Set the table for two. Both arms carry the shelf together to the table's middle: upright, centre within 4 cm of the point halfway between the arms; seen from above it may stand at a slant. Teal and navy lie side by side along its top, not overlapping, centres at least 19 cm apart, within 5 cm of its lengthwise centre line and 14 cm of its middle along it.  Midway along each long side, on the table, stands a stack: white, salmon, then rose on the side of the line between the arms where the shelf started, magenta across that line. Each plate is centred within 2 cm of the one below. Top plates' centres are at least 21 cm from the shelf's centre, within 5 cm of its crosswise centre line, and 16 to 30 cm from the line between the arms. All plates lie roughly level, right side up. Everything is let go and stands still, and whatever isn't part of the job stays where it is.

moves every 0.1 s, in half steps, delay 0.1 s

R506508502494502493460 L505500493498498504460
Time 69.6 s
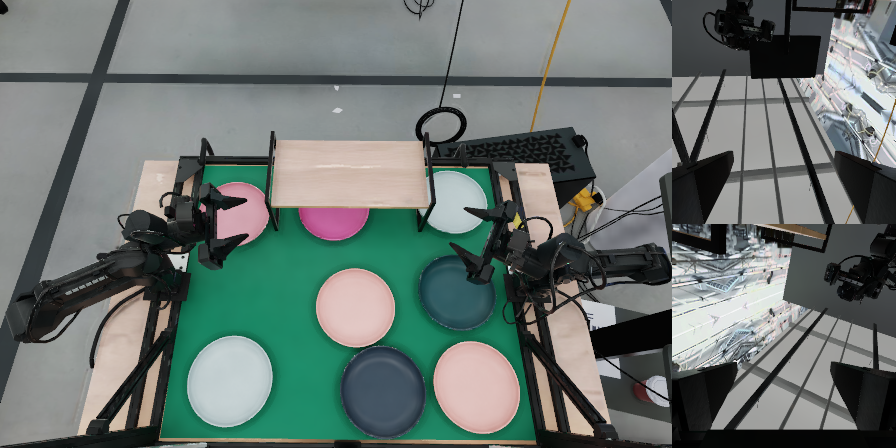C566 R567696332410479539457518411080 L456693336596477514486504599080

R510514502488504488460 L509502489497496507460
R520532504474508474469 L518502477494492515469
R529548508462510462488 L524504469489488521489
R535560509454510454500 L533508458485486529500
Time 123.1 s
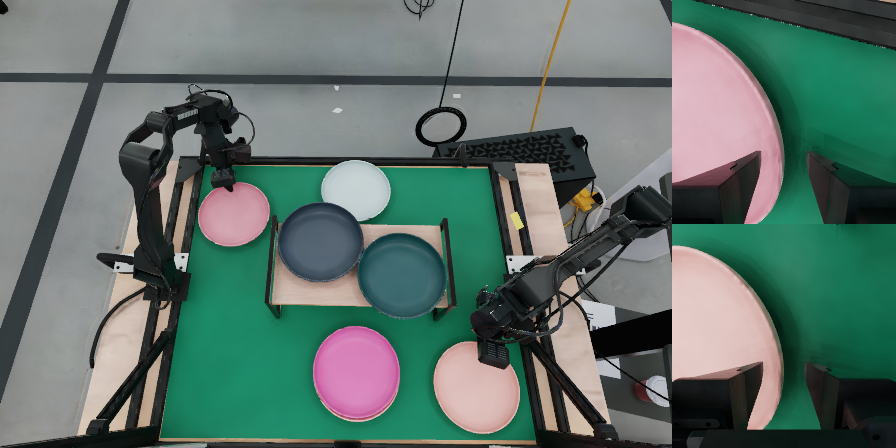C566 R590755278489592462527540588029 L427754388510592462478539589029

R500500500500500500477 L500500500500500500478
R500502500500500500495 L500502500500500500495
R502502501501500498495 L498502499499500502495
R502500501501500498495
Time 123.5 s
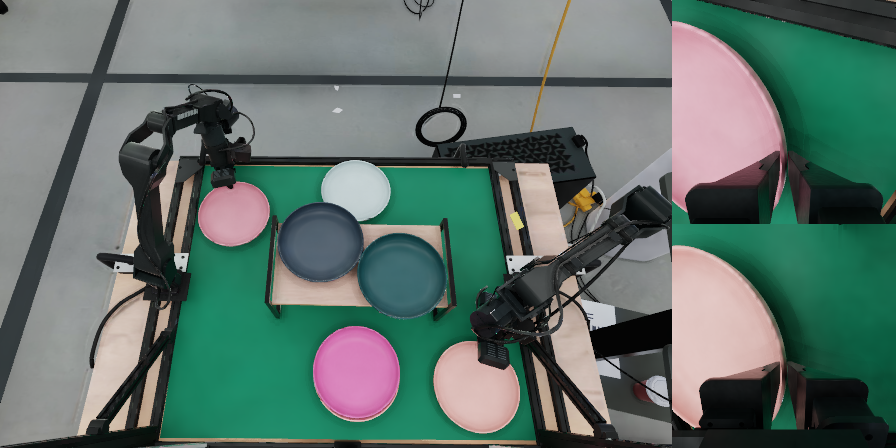C566 R590754278490592461527540588005 L427754388510592462478540589005

R497488503498500499495 L504490500498500499496
R495478507 L509478500
R490456509495500502495 L514458497494500499496
R487442510492500503495 L520442498492500499496
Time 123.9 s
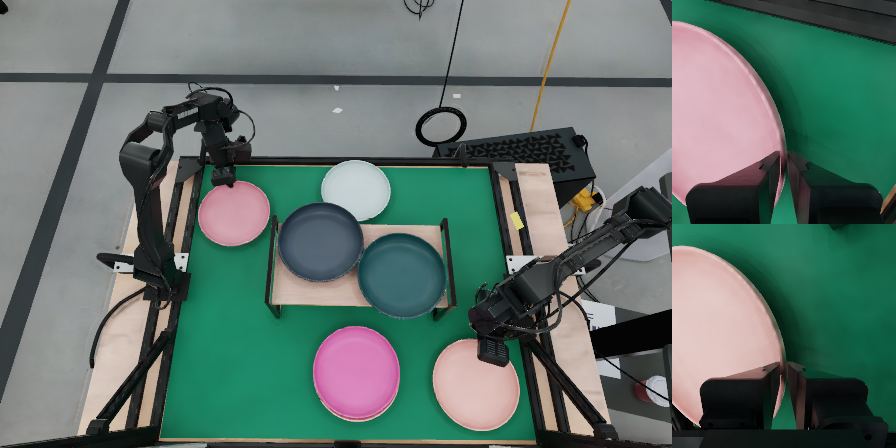C566 R590752279490592461527540587005 L428751388510591461478541589005

R487448510492500503495 L518448499494500498496
R492464508 L512464498
R497482503 L505482498
R496492498 L502492501
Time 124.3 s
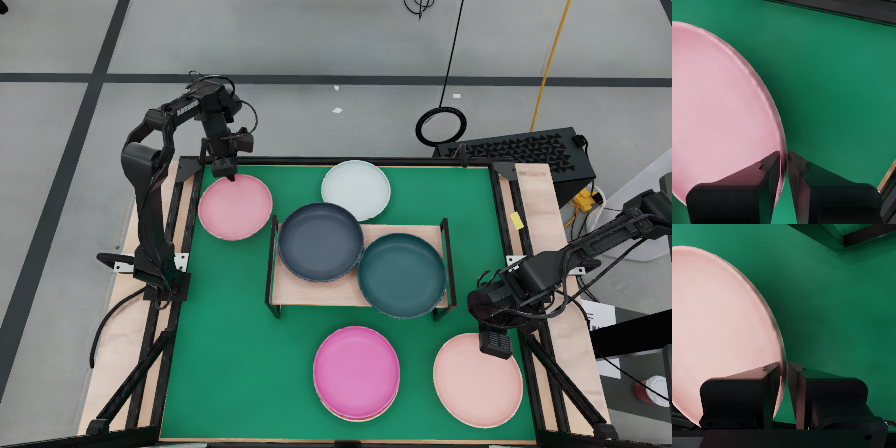C566 R588743281489590458526544586005 L431743388511590458479544587005

hold
hold
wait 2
R501482503498506499495
R506466507500510500495
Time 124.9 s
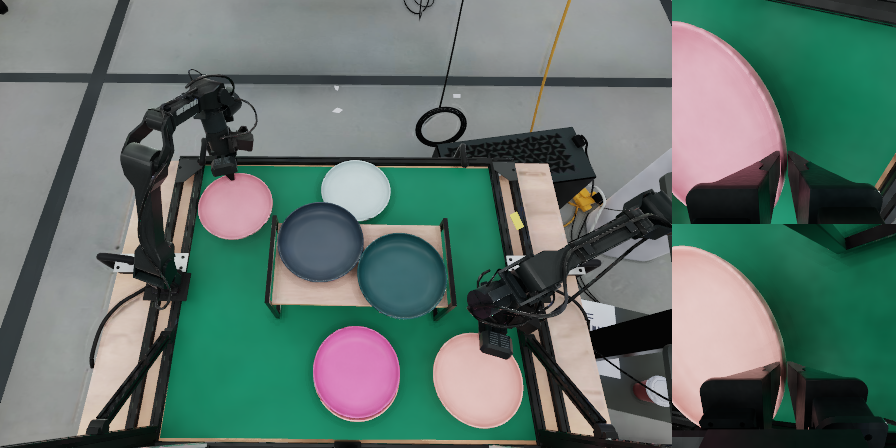C566 R587742281489590458526544586005 L431742388511590458478544587005

R509430510499518502495
R513404516500524500495
R515388520500530500495
R516384522500532500495
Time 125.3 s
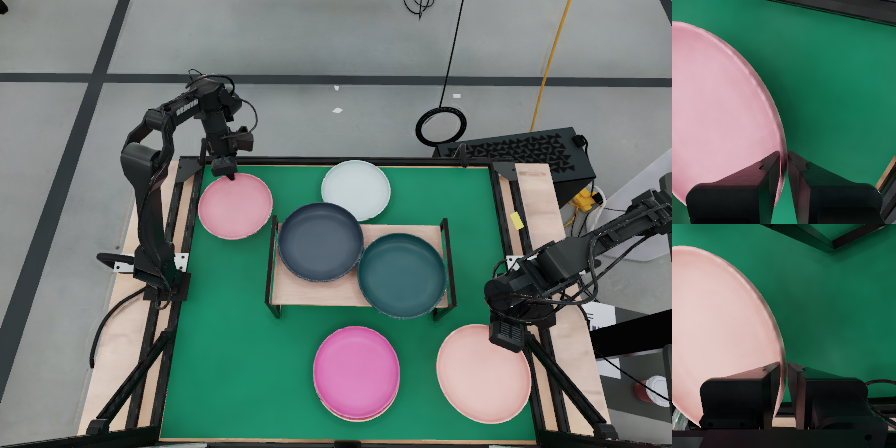C566 R589727283483590459538544581005 L431742388511590458479544587005

R509392530500532500495
R501404538500532500495
R481434555502530501495
R463456571500528500495
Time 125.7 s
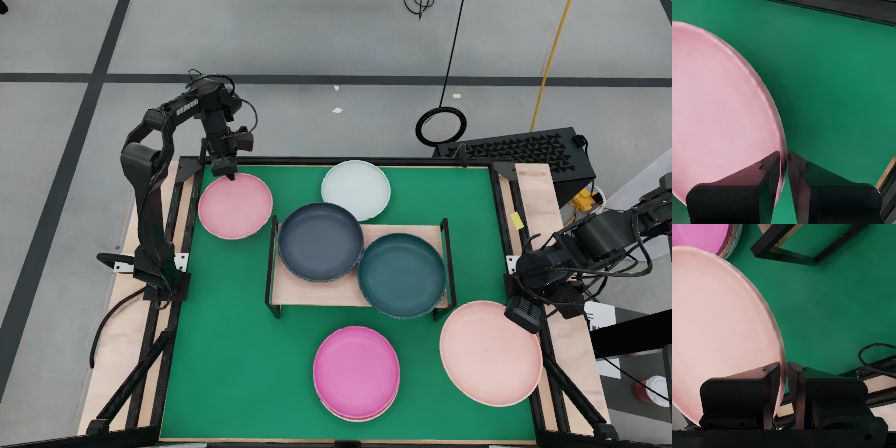C566 R590707290474590464555544571005 L431742388511590458479544587005

R449472587500528500495
R444474594500528500495
R441478601500530500495
R441482601500532500495
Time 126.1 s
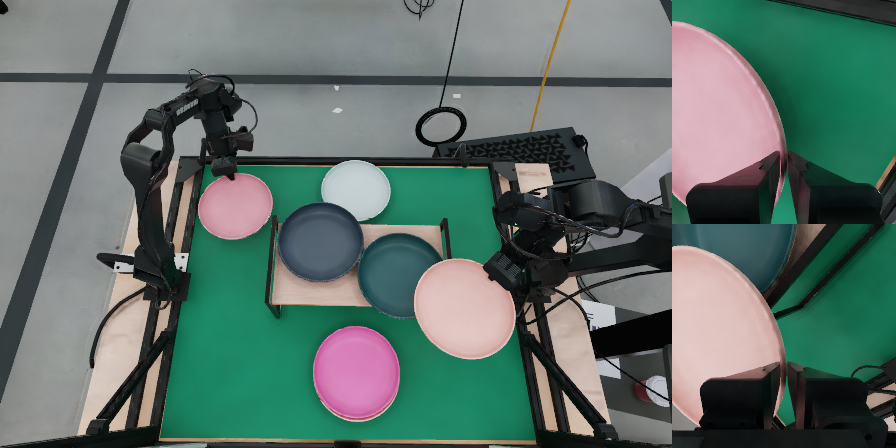C566 R580701308467590470569544558005 L431742388511590458479544587005

R448494606500532500495
R452500610500532500495
R455508614500532500495
R456510612502532501495
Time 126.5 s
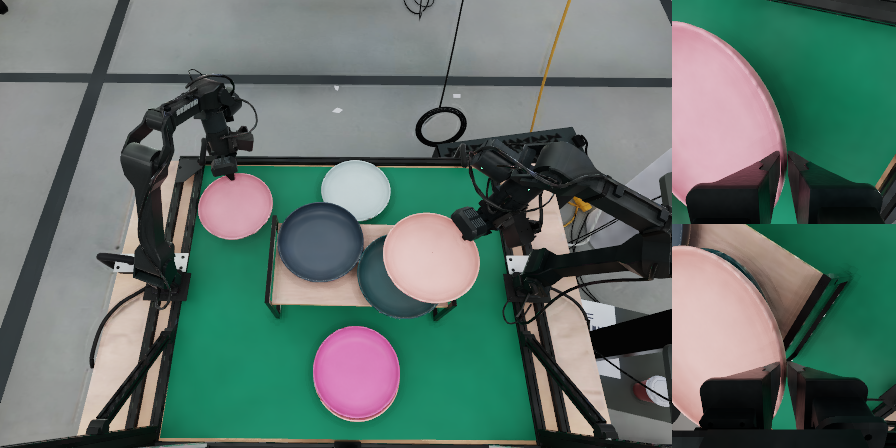C566 R570700329462590478580544541005 L431742388511590458479544587005

R457512614502532501495
R457510614502532501495
R459510615500532500495
R460510613500532500495
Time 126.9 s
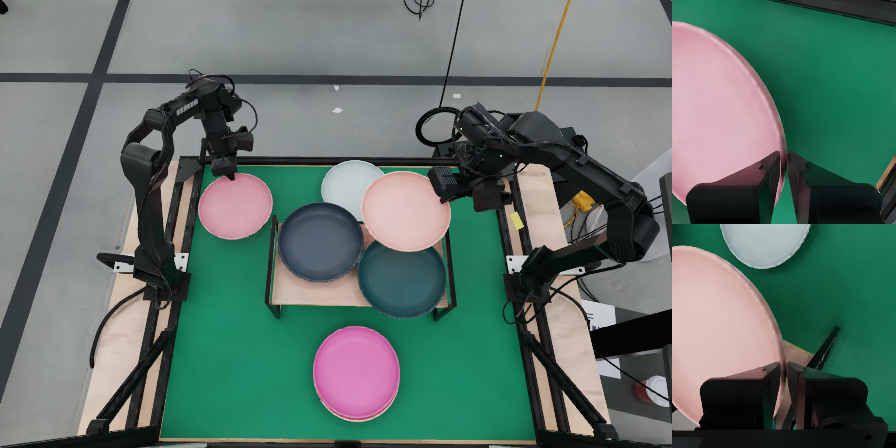C566 R562703353458590488587544522005 L431742388511590458479544587005

R459526600500532500495
R456542586500532500495
R452572556500532500495
R451592533500530500495
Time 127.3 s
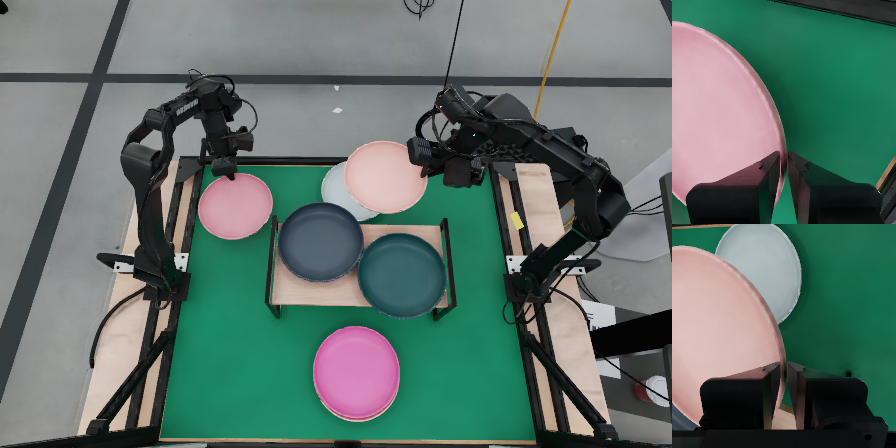C566 R553710371457590497590543502005 L431742388511590458479544587005

R450606520500530500495
R453608519499530502495
R456606516499528502495
R460602513500524500495
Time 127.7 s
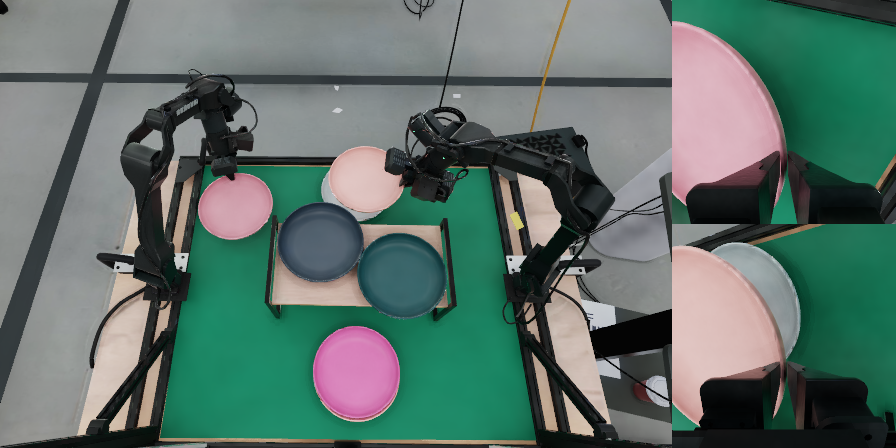C566 R544731376457590507589543483005 L431742388511590458479544587005

R473584508500516500495
R485568504500508500495
R495540502
R499522502
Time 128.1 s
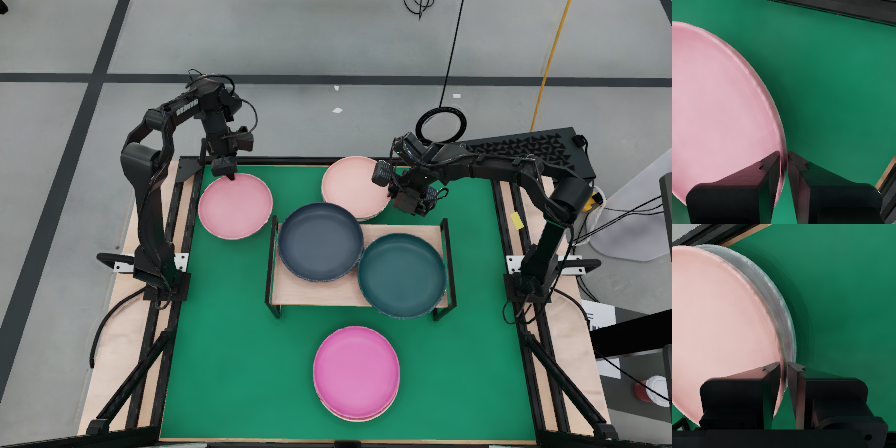C566 R540747377458590511587543474005 L431742388511590458479544587005

R499506502
hold
hold
hold
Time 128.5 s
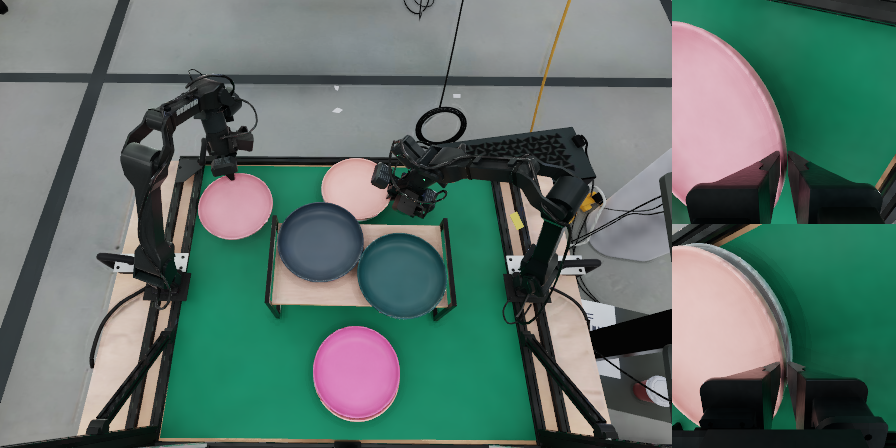C566 R539749377459590511587543474005 L431742388511590458479544587005

R500496500500500500531 L515496511498488499496
R503492499502500501531 L529492523498478499496
R517472496500500500524 L562482538500460500496
R529456493499500497506 L588478544500446500496
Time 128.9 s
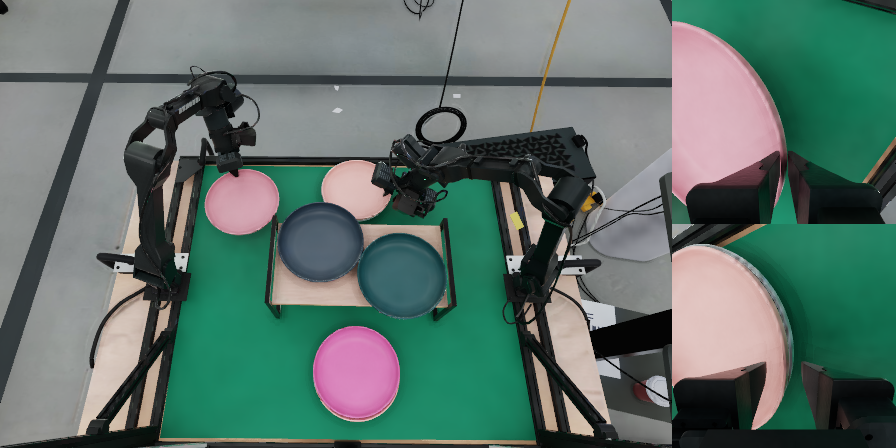C566 R540747377458590511586543474032 L435741391515590459469544584005

R553434493 L611474535501440498496
R574422491498500499500 L621474522501440498496
R597424483 L628478505499444497496
R610436473 L630480497499446497496
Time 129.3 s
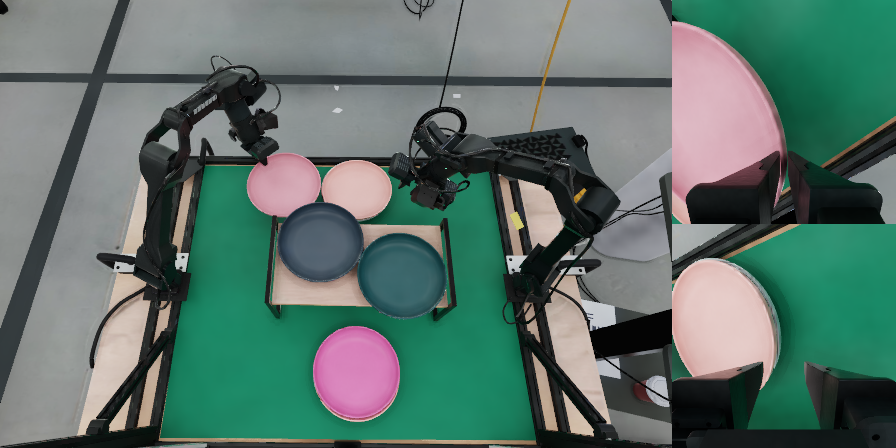C566 R551733375459590511586543474035 L457736397530590468438544565005

R616456452 L628490486498448499496
R616470439500500496500 L628498481500450500496
R607492429 L616514474501454498496
R600508425500500500500 L603526473501458498496
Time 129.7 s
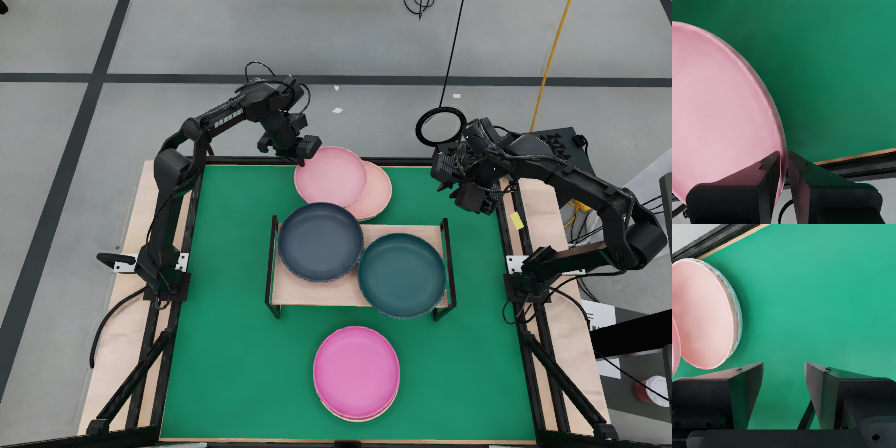C566 R574724366459591511587542473035 L483735394539590480419544539005

R573516442 L568538479498472499496
R546514459 L540540489500484500496
R520508480 L512534497
R507502494 L504522500
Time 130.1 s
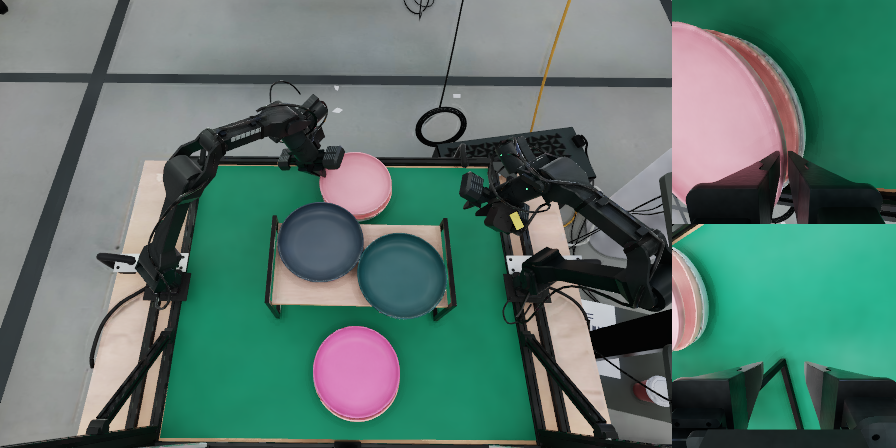C566 R587726356459590511586543473035 L495743390542590488414544525005

L501508498
hold
hold
hold
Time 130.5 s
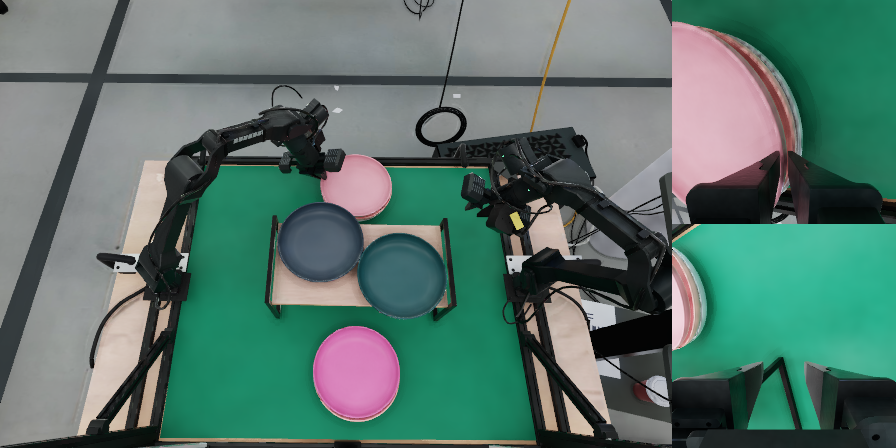C566 R587726355459590511586543474035 L495745390542590488413543524005

hold
L499496502500500500532
L497494501500500500532
L490474502500500500524
L481458505500500500505
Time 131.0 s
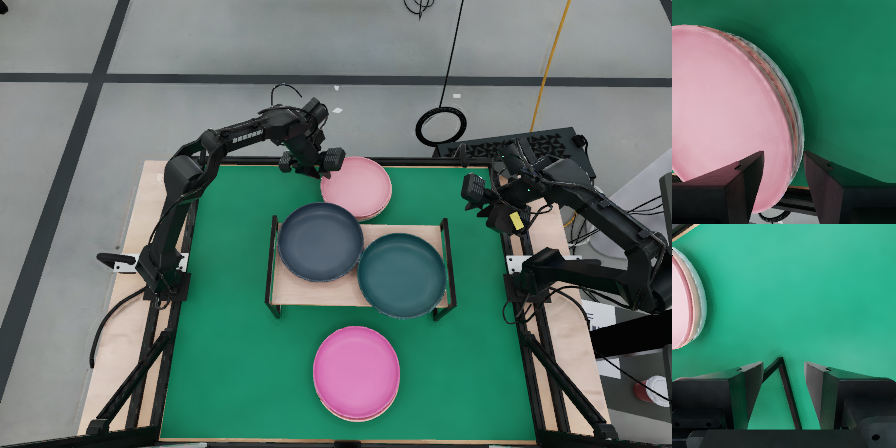C566 R587726355459590511586543474035 L495743390542590488413544524033

L468432508
L459418509
L466430509
L475450507
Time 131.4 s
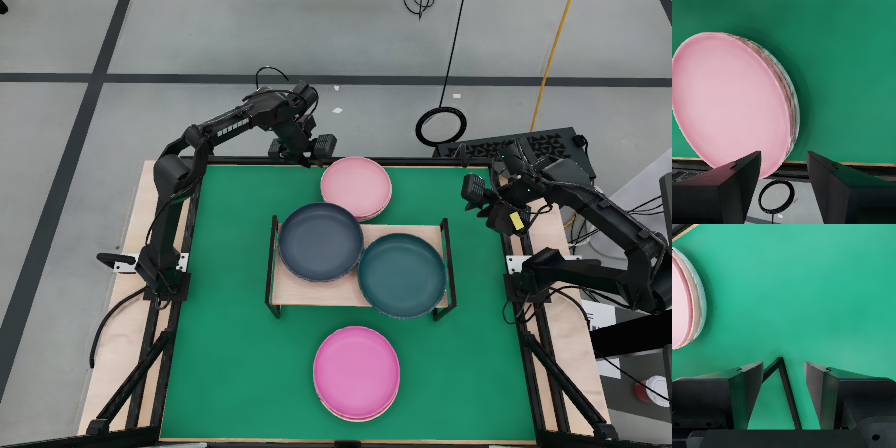C566 R587726355459590511586543474035 L488730392542590488413544524035

L488478503
L495494502
hold
hold
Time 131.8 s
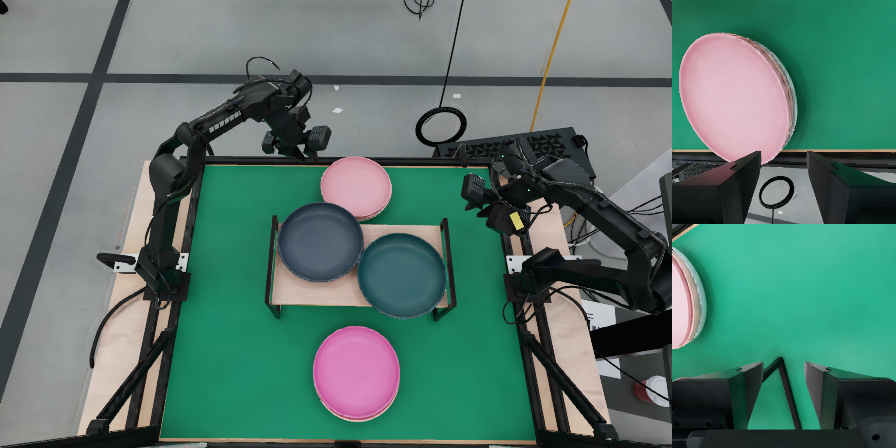C566 R587726355459590511587543474035 L486725393542590488413544524035

hold
hold
hold
hold
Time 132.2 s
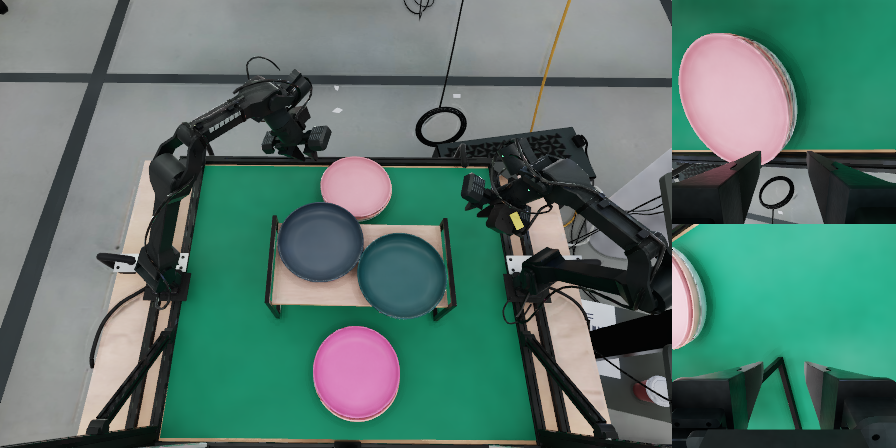C566 R587726355459590511586543474035 L486725393542590488413544524035

hold
hold
hold
hold
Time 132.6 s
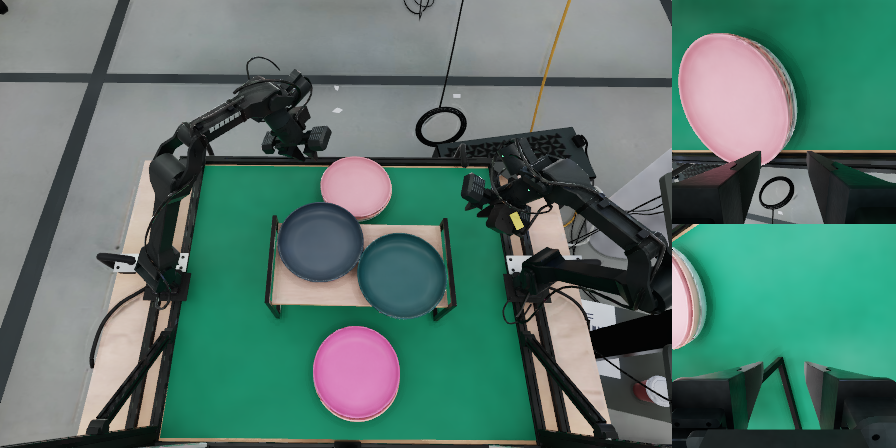C566 R587726355459590511587543473035 L486725393542590488413544524035

hold
hold
hold
hold
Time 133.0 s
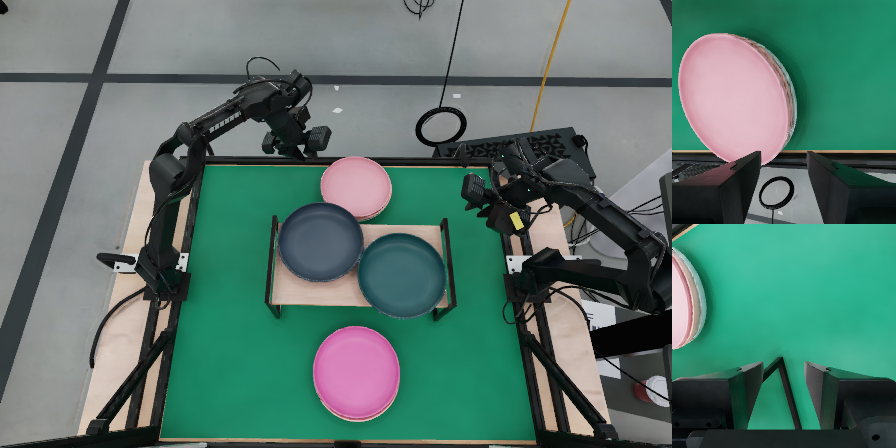C566 R587726355459590511587543473035 L486725393542590488413544524035

done
